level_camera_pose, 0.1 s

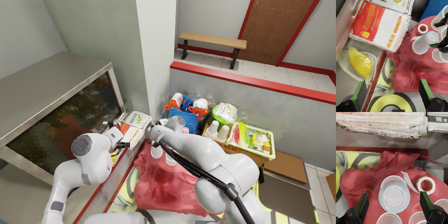R -87 914 571, -48 86 15, 28 -1 96, 88. L -267 707 412, 3 86 51, 100 -2 -1, 88. Camera 1111, 1 73 69, 100 -1 0
R478729393452586515528499596088 L433677353503586551600498499088

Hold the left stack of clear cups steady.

R486715388451586515529500596088
